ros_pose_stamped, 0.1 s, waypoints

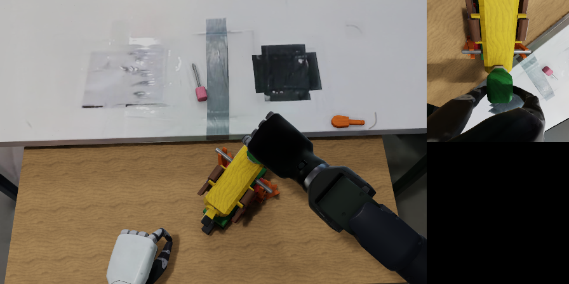R 476 -95 118, 41 3 -91, 52 81 26, 37, tips 0 99 171, 1 154 187, -13 98 116, -31 103 119, -51 105 116. L 330 74 -9, 49 -71 -51, 77 7 64, 0, tips 37 100 170, 37 123 179, 37 94 119, 53 96 115, 70 102 112. Camera 126 -17 905, 42 2 -91, 4 -100 0
right_pose: {position: {x: 0.4764, y: -0.0947, z: 0.1178}, orientation: {x: 0.298, y: 0.931, z: 0.080, w: 0.196}}
right_gripper: {position: 0.0370}
right_thumb: {thumb_x: 0.0003, thumb_y: 0.0995, thumb_z: 0.1706}
right_index: {index_x: 0.0011, index_y: 0.1541, index_z: 0.1872}
right_middle: {middle_x: -0.0131, middle_y: 0.0979, middle_z: 0.1164}
right_ring: {ring_x: -0.0308, ring_y: 0.1028, ring_z: 0.1190}
right_little: {little_x: -0.0514, little_y: 0.1045, little_z: 0.1155}
left_pose: {position: {x: 0.3303, y: 0.0736, z: -0.0091}, orientation: {x: 0.680, y: 0.539, z: -0.035, w: 0.496}}
left_gripper: {position: 0.0000}
left_thumb: {thumb_x: 0.0370, thumb_y: 0.1003, thumb_z: 0.1695}
left_index: {index_x: 0.0368, index_y: 0.1232, index_z: 0.1791}
left_middle: {middle_x: 0.0372, middle_y: 0.0940, middle_z: 0.1188}
left_ring: {ring_x: 0.0533, ring_y: 0.0962, ring_z: 0.1149}
left_little: {little_x: 0.0704, little_y: 0.1022, little_z: 0.1115}

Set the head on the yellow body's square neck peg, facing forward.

right_pose: {position: {x: 0.4728, y: -0.0940, z: 0.1081}, orientation: {x: 0.294, y: 0.935, z: 0.077, w: 0.184}}
right_gripper: {position: 0.0000}
right_thumb: {thumb_x: 0.0003, thumb_y: 0.0989, thumb_z: 0.1708}
right_index: {index_x: 0.0011, index_y: 0.1536, index_z: 0.1872}
left_pose: {position: {x: 0.3307, y: 0.0741, z: -0.0090}, orientation: {x: 0.680, y: 0.539, z: -0.035, w: 0.496}}
left_thumb: {thumb_x: 0.0369, thumb_y: 0.0995, thumb_z: 0.1700}
left_index: {index_x: 0.0367, index_y: 0.1223, index_z: 0.1786}
left_little: {little_x: 0.0704, little_y: 0.1022, little_z: 0.1114}
